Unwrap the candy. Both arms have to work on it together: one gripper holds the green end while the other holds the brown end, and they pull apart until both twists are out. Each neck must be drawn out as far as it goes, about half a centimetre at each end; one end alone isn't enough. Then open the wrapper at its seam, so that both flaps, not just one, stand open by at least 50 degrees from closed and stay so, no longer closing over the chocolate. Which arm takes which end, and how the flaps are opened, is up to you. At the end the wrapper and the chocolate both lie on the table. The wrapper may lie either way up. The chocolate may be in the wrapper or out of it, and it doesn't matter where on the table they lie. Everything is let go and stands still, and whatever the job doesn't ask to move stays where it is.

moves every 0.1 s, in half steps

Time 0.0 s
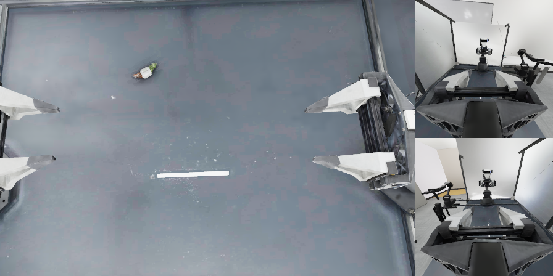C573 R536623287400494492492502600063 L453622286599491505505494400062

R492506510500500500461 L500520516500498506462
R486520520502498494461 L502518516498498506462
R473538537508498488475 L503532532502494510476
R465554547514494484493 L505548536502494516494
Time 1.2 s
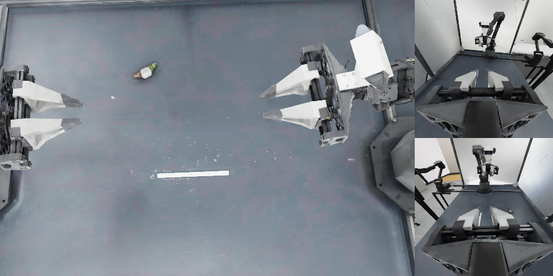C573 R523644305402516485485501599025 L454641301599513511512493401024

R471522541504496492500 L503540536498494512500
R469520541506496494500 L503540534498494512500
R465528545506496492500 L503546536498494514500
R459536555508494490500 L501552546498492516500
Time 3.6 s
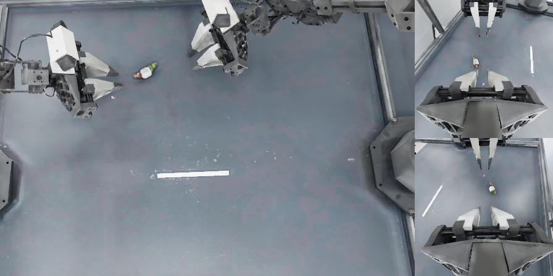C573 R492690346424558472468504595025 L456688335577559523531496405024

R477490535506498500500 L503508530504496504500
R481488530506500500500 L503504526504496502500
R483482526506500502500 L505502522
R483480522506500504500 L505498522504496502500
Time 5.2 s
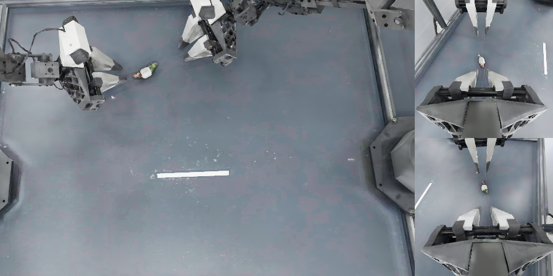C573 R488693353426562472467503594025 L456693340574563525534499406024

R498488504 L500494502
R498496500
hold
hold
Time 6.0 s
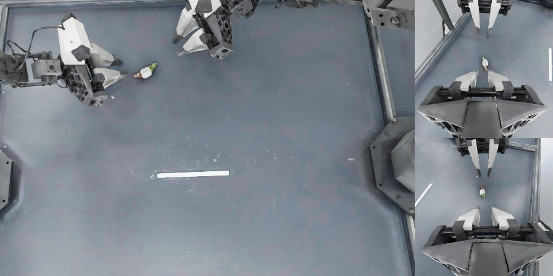C573 R484690354427561469460499592025 L457691343572561533542500409024

R456528481496472496500 L516516488496472500500
R453528477496472496500 L514520490496472500500
R457526479496474496500 L508524488494474502500
R472524483498482494500 L504522490494480502500
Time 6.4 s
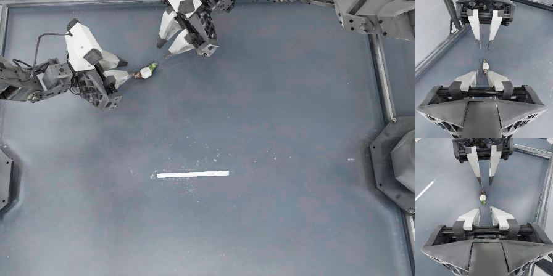C573 R477692353433561458447500585025 L460692343566561545556500417024

R482528482498490496500 L506526494494488502500
R486532484498496496500 L508528498
R488534482 L510526500
R490528482 L512522498
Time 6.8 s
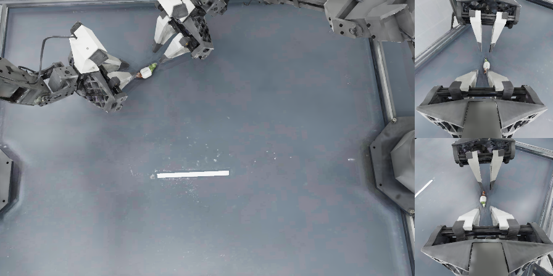C573 R474694351434561456444500583025 L460696343563562547560499420024

R492528486 L512520496
R492528486 L512520496
R492530486 L512520496
R492528486 L510518498
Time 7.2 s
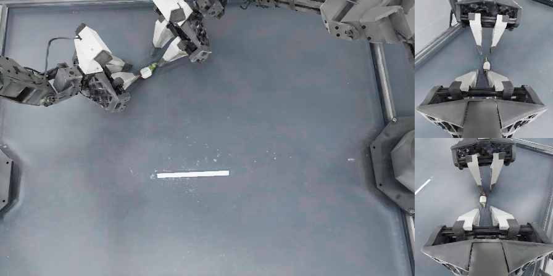C573 R473697351434561456445500583025 L461698344563562547560499420024

R494522488 L508512496
R496516490 L506510494
R498514490 L504508492
R498514490 L504506492
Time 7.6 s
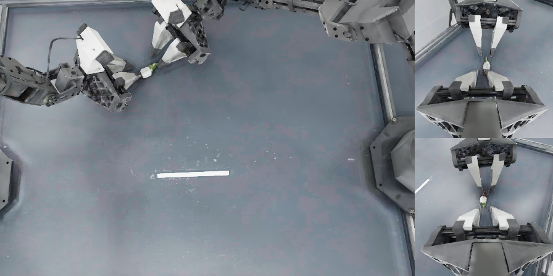C573 R473697350434561456445501583025 L462698344563562547560499420024

R498516490 L504508492
R498512492 L504508492
R498504494 L504506494
R500504498 L502502496
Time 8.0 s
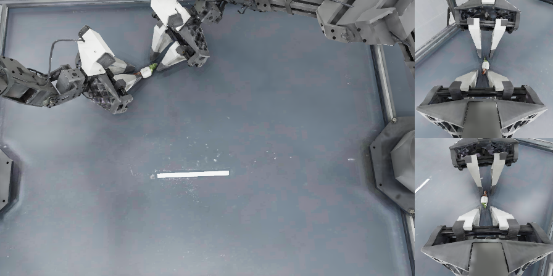C573 R473699349435562455444501583025 L462699344563562546559499420024

hold
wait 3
R500498500500500500492 L502500496500502502492
R500498500500500500492 L506500492500502502492
R500498500500500500479 L506500492500500500479
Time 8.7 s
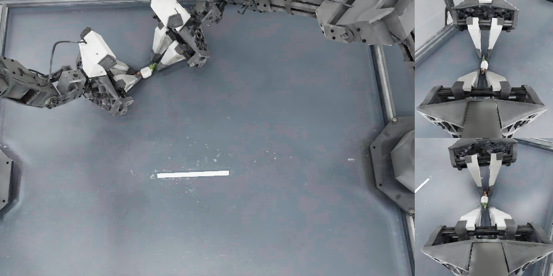C573 R473699349435562455444502583012 L463699343563563545558500419011

R500500500500500500483 L504498496500500500483
R500500500500500500494 L502498500500500500494
L498498502500498500494
L500498502500498500494
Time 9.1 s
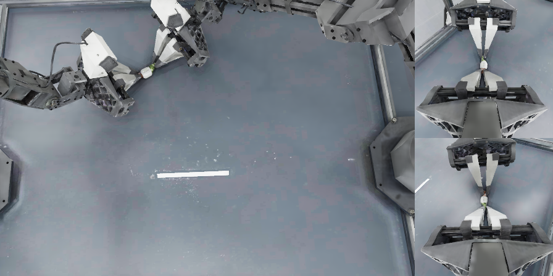C573 R473699349435562455444502583004 L463699342563563546558500419007

hold
hold
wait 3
R500490498 L498490498
R500484496498500498497 L500482498
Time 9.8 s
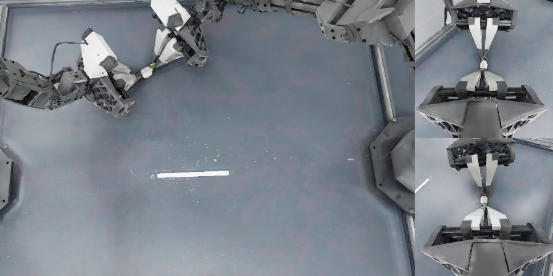C573 R472699349435561455444502583004 L463699342563563546559500419007

R504482496496500498497 L496482492
R508484496496498496497 L494484490504500500494
R506488498 L494488492
R510494498498498496497 L492494488
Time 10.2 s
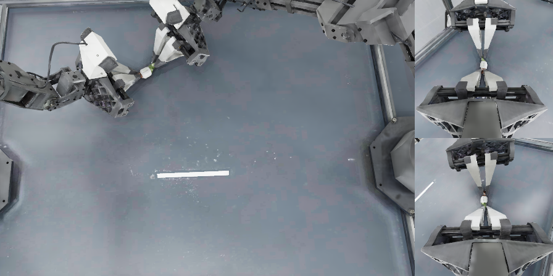C573 R473697348436561453444505583004 L463697341563563546559501419007

R512494502498500496497 L488496486
R512496500496500494497 L488498486502500500494
R514498504494500492497 L488500488504500502494
R514500508490500490497 L488502492504500504494
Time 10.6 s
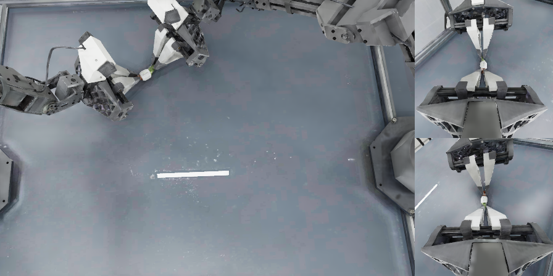C573 R473696346438561450444509582004 L463696339563561547558503418006

R512502510488500490497 L486504496504498506494
R512504512492502492497 L484508496
R512506512496502496497 L484508496
R510508512 L484510496
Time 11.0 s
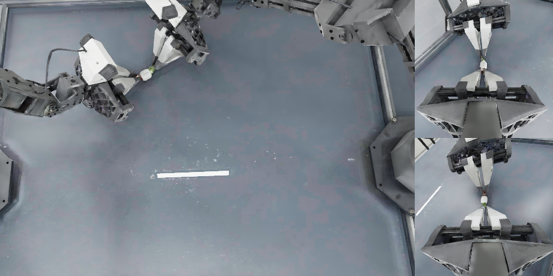C573 R473695346440560448444514581004 L463696339563561548558505418006

R510508512 L484508498
R510506512 L488506498
R510506512 L490506500
R510506510 L492506500
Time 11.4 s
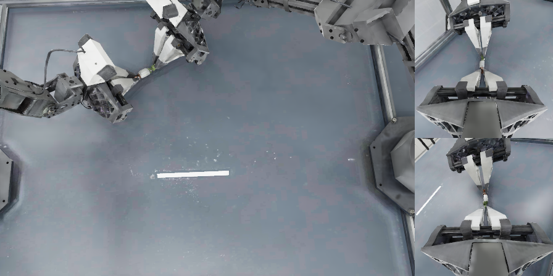C573 R473696347440560448444515582004 L463696339562561548558505419006

R508504508 L494506502
R506504506 L496504502
R502502504 L496504502
R502502504 L496504502
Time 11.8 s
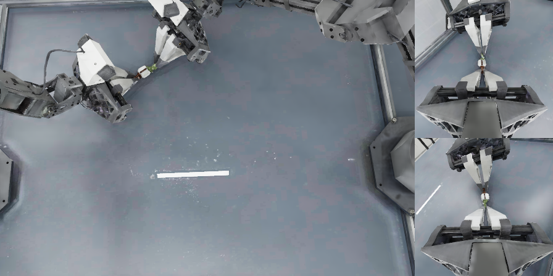C573 R474696347440560448444515582004 L462696339562562548558505419006

L496504500
L496504502
L496502502
R502502504 L496502502
R502502504 L496502502
R502502504 L498502502
R502502504 L498502502
R502502504 L496504502
L498502502
R502502502504500502497 L496502500498500498494
R504502504510500506497 L496502500
R506502504508500504497 L496502500
R506500504
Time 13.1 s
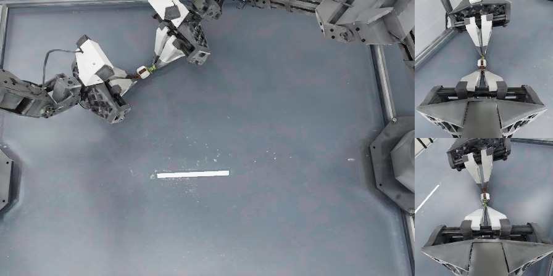C573 R473696347438560449444512582004 L462696339562562548558505419006

R506498506
R508498506
R506498504
R508500506
R508498506
R508498506
R506498504
R506498504 L498500502494500496494
R508498506 L498500502490500492494
R508498506 L498500502492500494514
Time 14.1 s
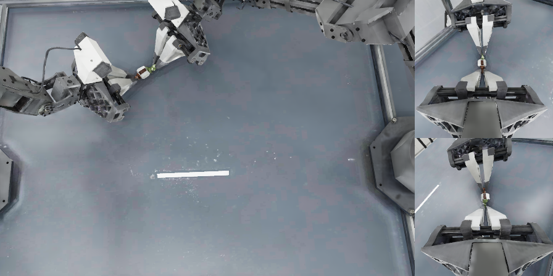C573 R474697347439560449444512582004 L461696339564562546558500419008

R506498504 L498500502498500498507
R504496504
R494492492 L508496498
R490488484 L512496496
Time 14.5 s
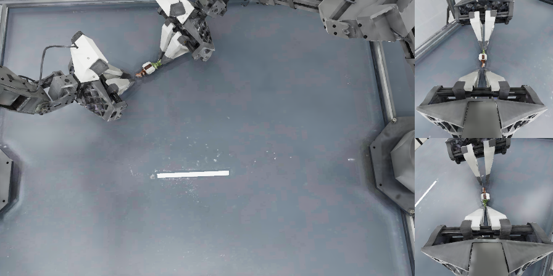C573 R476698350439562451445512583004 L460697339563563546560499420013

R490490484 L510496496
R492492486 L508496498
R494502492 L508492498
R496508498 L508486498
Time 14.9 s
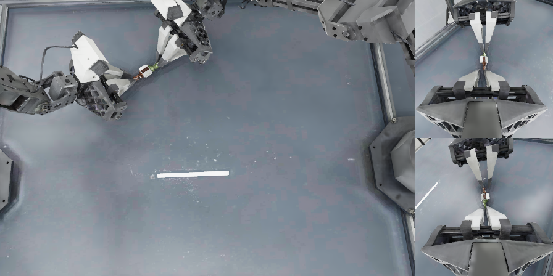C573 R475697348439561450444511582004 L460697339563563545559499419013

R500512502 L512486504498500502500
R500516502 L518488510498498504500
R502520500 L522488511498496504500
R502520500 L522490509498496504500
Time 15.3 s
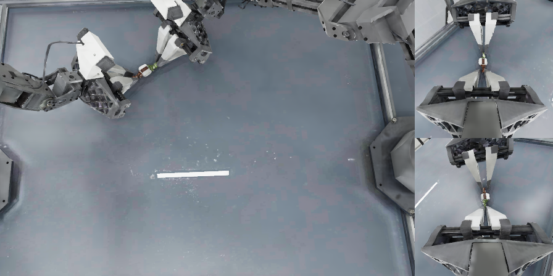C573 R474697348438561451444509582004 L462696340560566545560499420013

R502520500 L522492509498498504500
R504522500 L522492511498498504500
R504520500 L518494510
R504522498 L514496506498498500486
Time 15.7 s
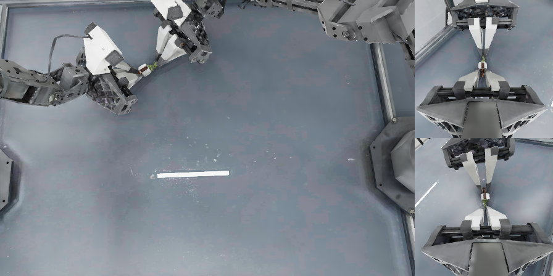C573 R474697349438561451444509582004 L464696341558568545562500421010

R504522498 L510498504500500500487
R504522498 L508498504500500500493
R504518500 L508496504502500500493
R504514502 L508494504502500498493
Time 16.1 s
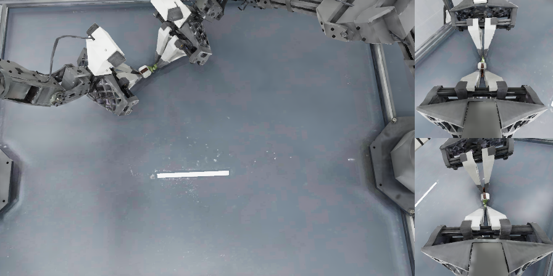C573 R474698348438561450444510582003 L464696341558569545561500421007

R504512502 L506494506
R502508500 L506492508
R502504500 L504494506
L502496506
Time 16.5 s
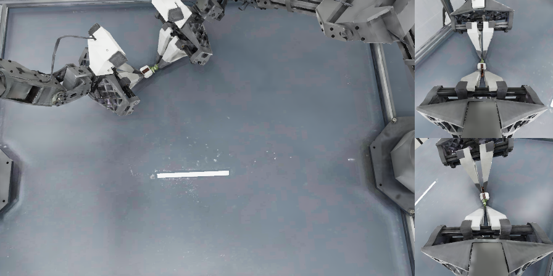C573 R475699349438561451445511583003 L465696341558568545561500420006

L502496504
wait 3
L498500502500500500514
L500498502500500500514
L496500500500500500510
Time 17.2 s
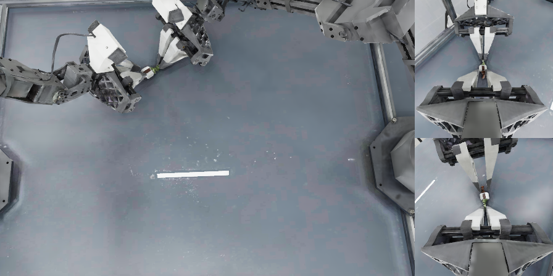C573 R475700349439562450444511582003 L466695342559567546562500421018

R498494500 L496504494
R498494500 L496506492
R498494500 L496506492
R498494500 L496492494
